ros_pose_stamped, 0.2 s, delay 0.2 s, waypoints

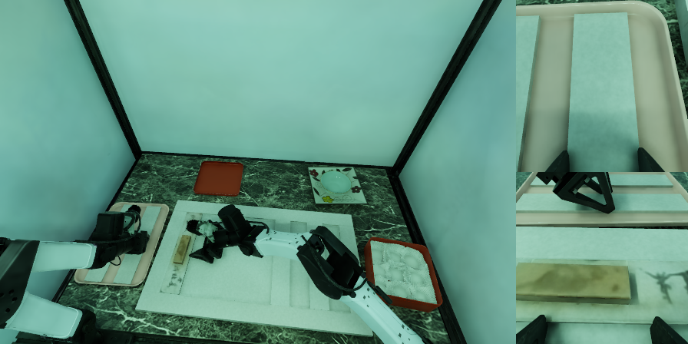R 305 198 23, 0 89 -46, 100 -1 0, 80. L 314 397 18, 64 1 -77, 0 -100 0, 53. Camera -111 -31 817, 69 5 -72, 8 -100 1
right_pose: {position: {x: 0.3051, y: 0.1984, z: 0.0229}, orientation: {x: -0.606, y: -0.601, z: -0.368, w: 0.368}}
right_gripper: {position: 0.0798}
left_pose: {position: {x: 0.3144, y: 0.3973, z: 0.0178}, orientation: {x: -0.940, y: -0.001, z: -0.341, w: 0.003}}
left_gripper: {position: 0.0530}

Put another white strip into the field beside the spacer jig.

right_pose: {position: {x: 0.3051, y: 0.1916, z: 0.0202}, orientation: {x: -0.611, y: -0.602, z: -0.365, w: 0.361}}
right_gripper: {position: 0.0797}
left_pose: {position: {x: 0.3162, y: 0.3973, z: 0.0233}, orientation: {x: -0.939, y: -0.002, z: -0.344, w: 0.000}}
left_gripper: {position: 0.0480}
